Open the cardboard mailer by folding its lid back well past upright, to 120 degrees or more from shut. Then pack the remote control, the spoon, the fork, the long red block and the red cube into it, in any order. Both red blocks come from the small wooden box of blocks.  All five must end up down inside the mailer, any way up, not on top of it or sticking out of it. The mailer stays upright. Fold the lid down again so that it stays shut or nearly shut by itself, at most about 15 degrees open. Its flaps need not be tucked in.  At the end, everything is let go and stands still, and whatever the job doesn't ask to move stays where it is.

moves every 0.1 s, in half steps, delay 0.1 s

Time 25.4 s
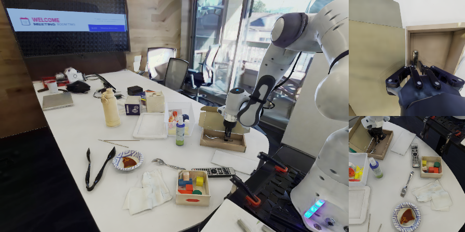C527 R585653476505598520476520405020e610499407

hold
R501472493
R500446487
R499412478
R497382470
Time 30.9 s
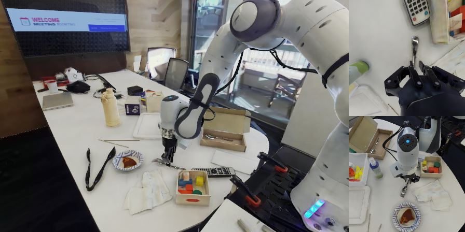C527 R499650416500600498463499407028e565496393

R489524510
R489520510
R488518508
R488518508
R490518507
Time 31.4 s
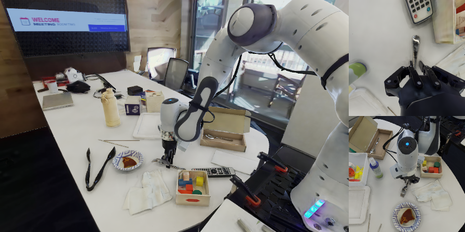C527 R498653417500600498463498407028e564498393

R490516507503500501472
R491512509503500501472
R491510509503500501475
R491508509503500501485
R491508509503500501490
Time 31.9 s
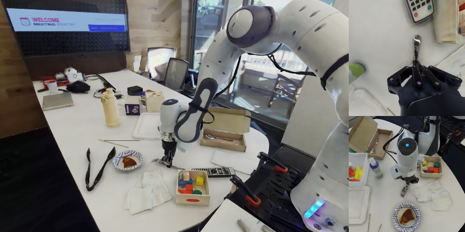C527 R498654417500600498463498407009e564499393

R493508508503500501490
R492508506503500501490
R494508505
R494508505
R495508504
R495508504
R495508503
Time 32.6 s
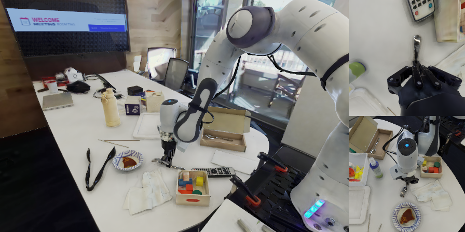C527 R498654417500600499463499407009e564499393

R496508502
R496508502
R496508502
R496508502
R496508502
R496508502
R498508501
R498508501
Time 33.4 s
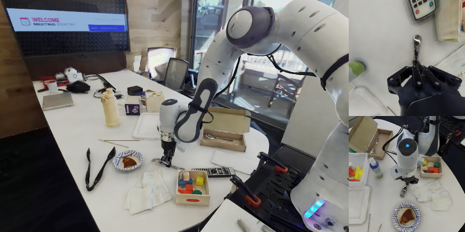C527 R497654417500600500464500407009e564499393

R500508500
R500508500
R500508500
R500508500
R505486496
R509466491
R511436490
R511408490
R512374492
R518348492
